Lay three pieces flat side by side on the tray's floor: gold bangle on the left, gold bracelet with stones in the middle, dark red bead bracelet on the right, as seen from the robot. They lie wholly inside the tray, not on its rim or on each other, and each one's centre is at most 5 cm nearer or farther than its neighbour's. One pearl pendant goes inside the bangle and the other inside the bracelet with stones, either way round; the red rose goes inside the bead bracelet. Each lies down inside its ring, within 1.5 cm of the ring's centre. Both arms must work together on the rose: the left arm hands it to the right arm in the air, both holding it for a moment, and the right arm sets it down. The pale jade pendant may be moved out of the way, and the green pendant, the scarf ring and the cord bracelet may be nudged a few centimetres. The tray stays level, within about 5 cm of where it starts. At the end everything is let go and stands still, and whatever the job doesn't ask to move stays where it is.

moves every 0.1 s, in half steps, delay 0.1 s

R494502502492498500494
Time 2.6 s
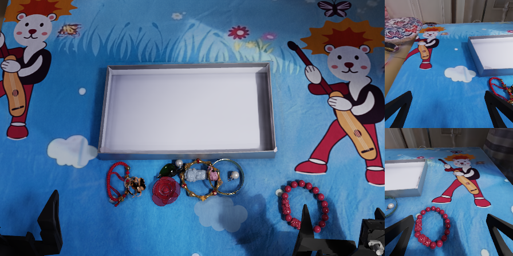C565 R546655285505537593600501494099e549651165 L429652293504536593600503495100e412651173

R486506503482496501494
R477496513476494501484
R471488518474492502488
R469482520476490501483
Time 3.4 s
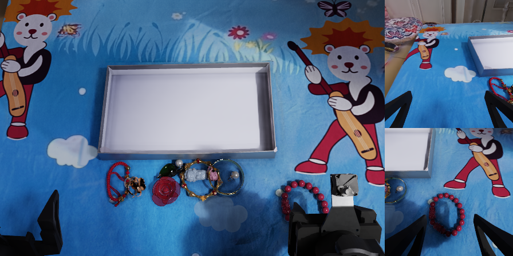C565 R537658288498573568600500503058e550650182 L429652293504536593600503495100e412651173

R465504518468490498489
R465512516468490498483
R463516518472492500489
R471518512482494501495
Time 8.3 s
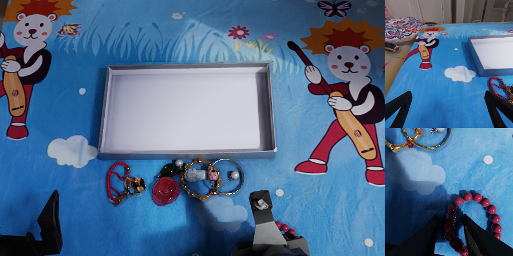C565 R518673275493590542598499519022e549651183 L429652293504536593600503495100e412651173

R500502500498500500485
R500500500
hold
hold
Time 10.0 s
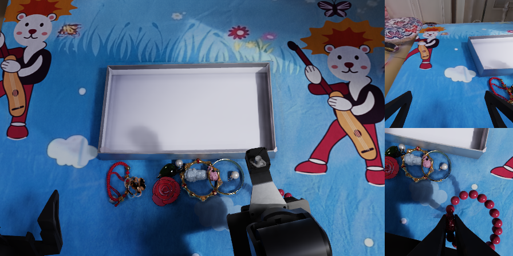C565 R516657285493591541598499520011e558643204 L429652293504536593600503495100e412651173

R467492578502494502500e488470575
R465488554502494504500e493474558
R475490556
R476494566502496500500
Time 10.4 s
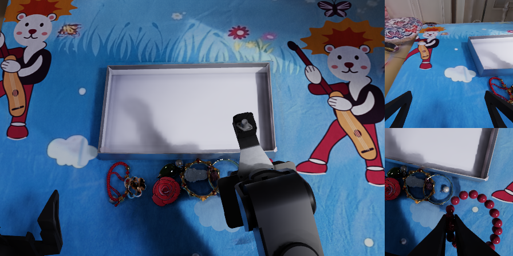C565 R513657296491591540597499523011e557638215 L429652293504536593600503495100e412651173

R465490578502494502500
R463484556504494504500
R467490552e487468553
R468494562502494502500e486460561
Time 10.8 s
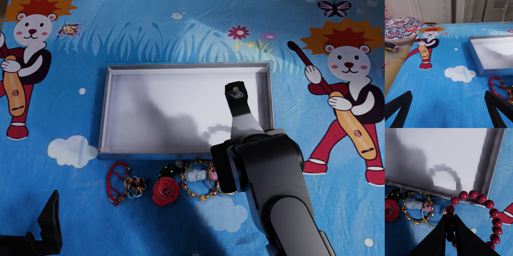C565 R509658307488591540597502525011e554633224 L429652293504536593600503495100e412651173

R473486580504494496500
R477486557
R465490552500496502500
R462492562502492502500
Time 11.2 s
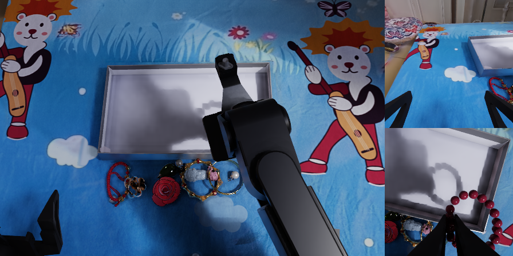C565 R508658319489591540596499528011e551626234 L429652293504536593600503495100e412651173

R463486578502494502500
R467484554
R470512540
R470530538502494502500e472464534
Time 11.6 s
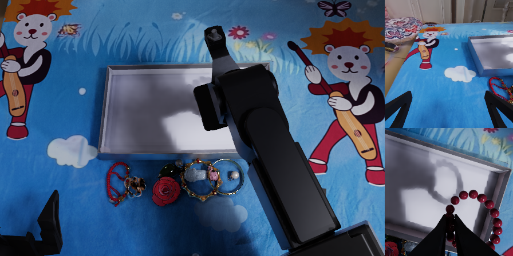C565 R505658331488590542595499530011e547619242 L429652293504536593600503495100e412651173

R472536532e470462536
R481522523
R477516511
R476518501
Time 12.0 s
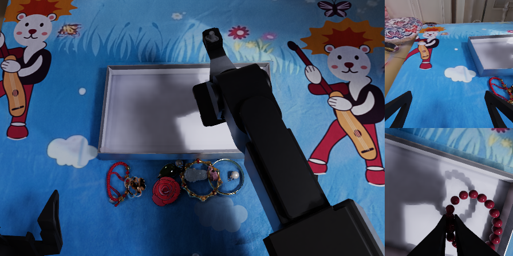C565 R504665335488591540595500530011e544615245 L429652293504536593600503495100e412651173

R474512504
R474508504
R472504502
R472500504
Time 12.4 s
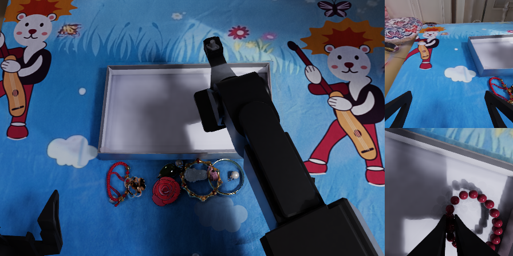C565 R505670335488591539595500530011e543615246 L429652293504536593600503495100e412651173

R472502504
R472504504
R474500504
R472494504
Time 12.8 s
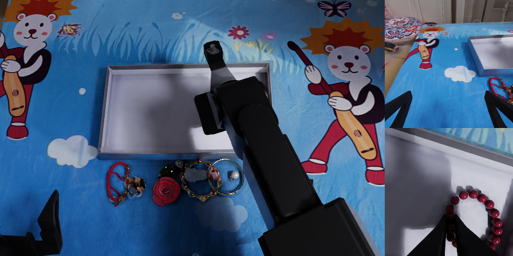C565 R504672335488591540595500530011e543615246 L429652293504536593600503495100e412651173

R474494502
R474494502502496500515
R474494502502496500515
R472494502502496500510
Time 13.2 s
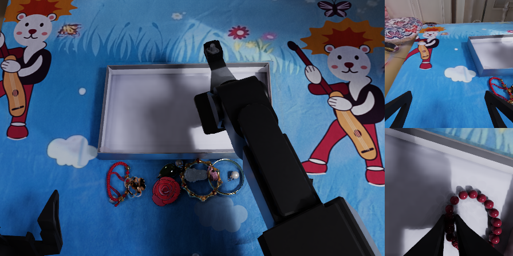C565 R504672335488591540595499530023e542615246 L429652293504536593600503495100e412651173

R474494502
R484494501
R498494502
R506494504
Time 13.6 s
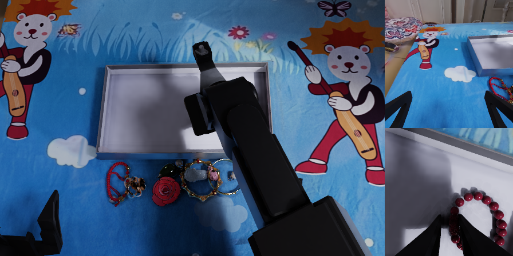C565 R500672335487591540595500532024e540615246 L429652293504536593600503495100e412651173

R506494504
R506496504
R506496504
R502496504
R502494504
R502496502
R502496504
R502498502
R504500502
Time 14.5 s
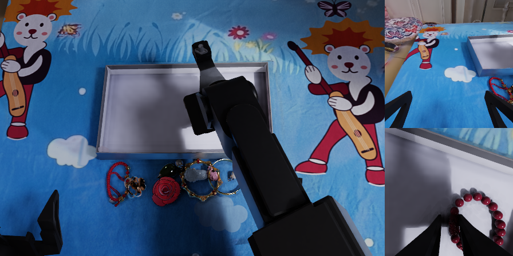C565 R500671335487591540595500532024e540615246 L429652293504536593600503495100e412651173

hold
hold
R502472500 L524502503494506500500
R502444500 L546502503486514501500
R515428489512496505505 L569494510486520503487
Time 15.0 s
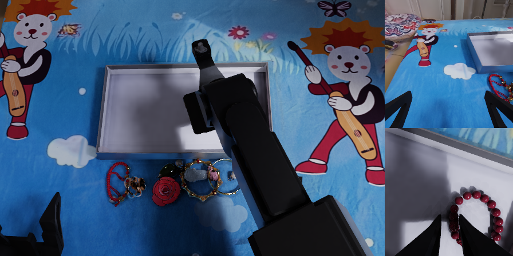C565 R500667334487591539595499532024e543616245 L432655292507542590600503491100e412651175

R531436474520492507505 L575488516486520503487
R538464464516494507500 L567488512488518503495
R539496448515492509505 L567490512490518503492
R535494442523488513505 L575496510486518503492
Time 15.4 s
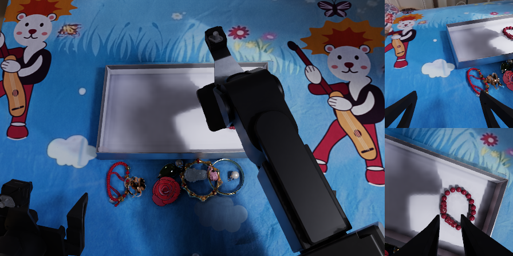C565 R506656330481585550593499537030e554622237 L444655294517553583597505477082e413651182

R541498442521490511500 L573492512486518501500
R549502441519492509506 L573494512486518501492
R543494443523490513506 L573500512484518503492
R539496444519490511500 L573502510484518503500
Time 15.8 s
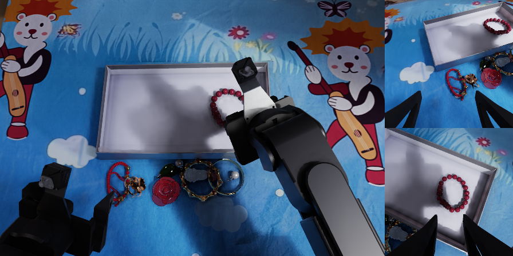C565 R514654320470573562589499545037e566629223 L457654295524563574594505465069e416651191

R549504439517492509506 L577500510486518503492
R547498439521490513506 L577502510484520505491
R547502441517492511500 L575502510484518505500
R551506441517492511506 L573498512486518505492
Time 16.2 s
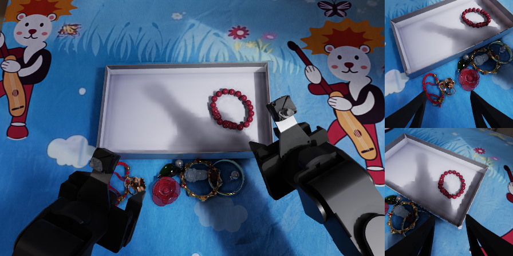C565 R523654310461561569586499550042e578631208 L470655296530572563588504453060e421649201

R547498441521490513505 L577500508484520507492e522482565
R549506441515492509500 L573502508484518507500e516480563
R549506441513492511506 L571500510486518509492
R547500439517492515506 L575504508483518509491
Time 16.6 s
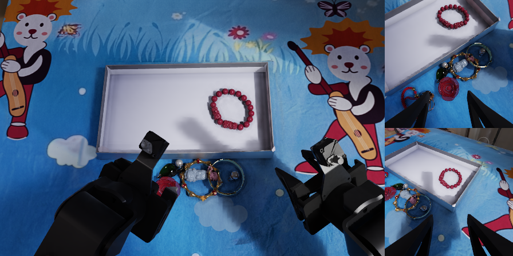C565 R530651300449545574582499557048e587630195 L482655297532580551582504443047e425646212

R549506443515494511500 L576502506484518507500
R551510441513492511506 L577500508486520507492e524466569
R549502441515490515505 L575504508485520511492e520458575
R555512445511494511500 L561506510487518517500
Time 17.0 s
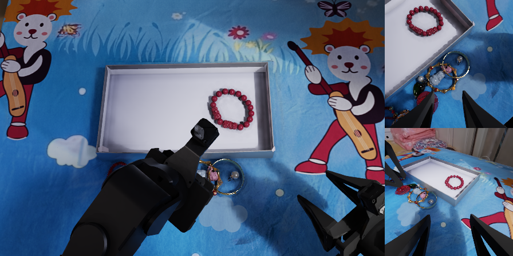C565 R537648290439526574577498564055e594626184 L498655297533587537573502431034e432641223

R551518455506498508500 L559516509487514511492
R538516466504498506500 L562522502486514509492
R530516470502498506500 L556526499486514509500e519460551
R529516474500498504500 L544518503490510507500e505460552
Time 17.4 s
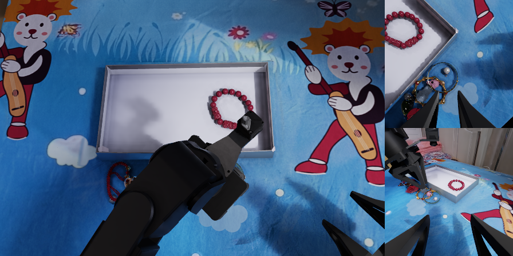C565 R543648283434516574574499567055e599623177 L510658298533591525566497425025e437635232

R523518483 L515520509501506510500
R516516491 L496530506
R510512493e495506488 L492530500
R508512494 L492528498e481488515
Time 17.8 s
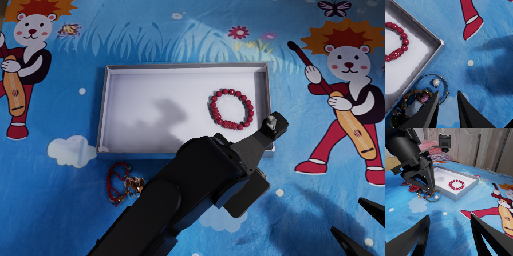C565 R546648282433516573574498568055e600622176 L513660299531592525564499423025e437631237

R508514496 L492528498e477484519
R500518492 L484526505500502508500
R500514494 L489516513
R496506496 L494512508
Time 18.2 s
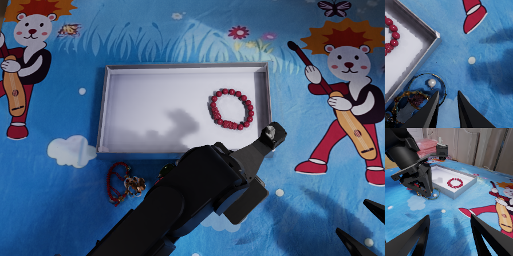C565 R547650281434517573574499567055e600622175 L512665298530592524564499423025e435630239

R496502498 L494508506
R496502498 L496504504e491488513
L496502504e491488513
L488502509
